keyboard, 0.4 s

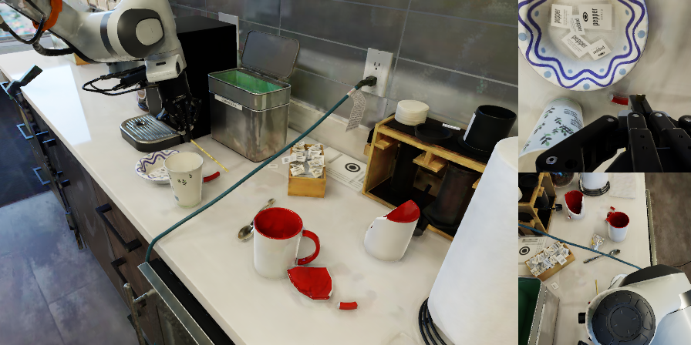R -176 420 798, 18 98 -4, 63 -8 77, 5. Camera 533, 1 55 83, 100 -1 0

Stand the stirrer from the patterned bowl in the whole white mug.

> d48 r59 s54 i11 e13 j1 x4
